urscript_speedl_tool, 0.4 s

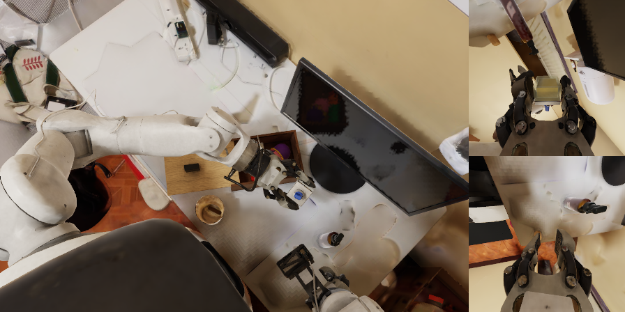R 193 872 -49, -1 96 26, 80 -15 59, 30. L 157 826 144, 82 31 -48, 57 -44 69, 48. Camera 1041, 0 96 27, 100 0 0

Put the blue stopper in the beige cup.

speedl(in_tool([0.046, 0.017, -0.026, -0.04, 0.10, -0.11]), a=5) # right
rq_move(193) # right
speedl(in_tool([-0.001, 0.000, 0.000, 0.00, -0.01, 0.00]), a=5) # left
rq_move(245) # left
